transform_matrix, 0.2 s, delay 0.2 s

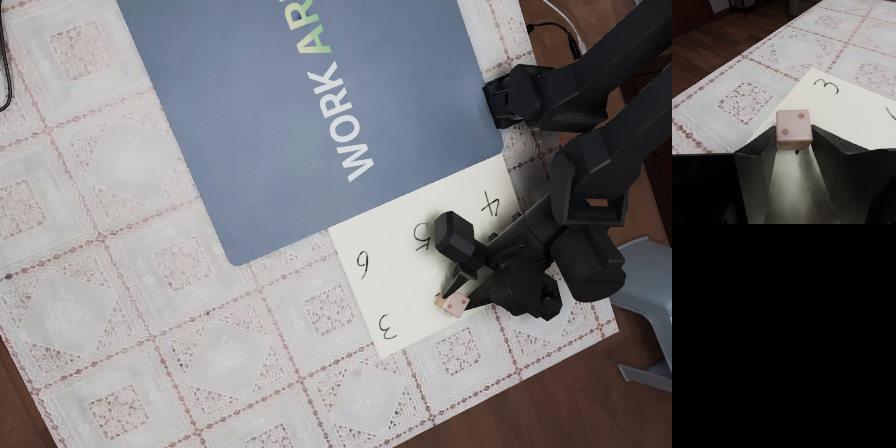R 176 208 29, 65 44 -62, 57 -82 1, 27. Camera 427 -85 748, -18 18 -97, -89 38 24
matrix: 0.500 0.571 0.652 0.176 0.361 -0.821 0.442 0.208 0.788 0.014 -0.616 0.029; gripper: 0.027

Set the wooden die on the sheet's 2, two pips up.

matrix: 0.503 0.571 0.648 0.175 0.358 -0.821 0.445 0.207 0.786 0.008 -0.618 0.026; gripper: 0.044
